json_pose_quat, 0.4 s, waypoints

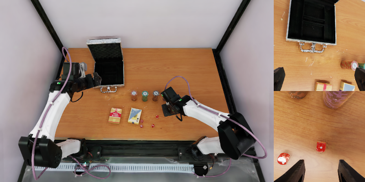R 235 -168 62, 34 6 -94, 24 -97 2, 41. L 324 248 222, 62 -24 -75, 9 -92 37, 89. Camera -172 -6 965, 51 2 -86, 1 -100 -2
{"right": {"position": [0.235, -0.168, 0.062], "rotation": [0.011, -0.977, -0.122, -0.176], "gripper": 0.041}, "left": {"position": [0.324, 0.248, 0.222], "rotation": [0.166, 0.929, 0.103, 0.315], "gripper": 0.089}}

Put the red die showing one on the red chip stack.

{"right": {"position": [0.250, -0.165, 0.023], "rotation": [0.012, -0.979, -0.071, -0.191], "gripper": 0.040}}
